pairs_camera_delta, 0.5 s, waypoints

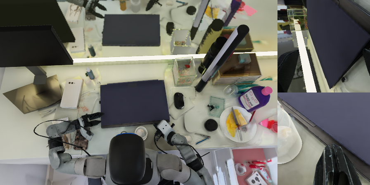R 82 166 1002, -64 -36 68, 67 -69 26, 0. L -193 129 995, 86 -20 47, -33 49 81, 82. Camera 1036, -1 -36 -93

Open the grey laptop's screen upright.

R: position x=+0 y=+0 z=+0 | L: position x=+7 y=-20 z=-38 rotation rx=+2.8 ry=+4.0 rz=-0.8
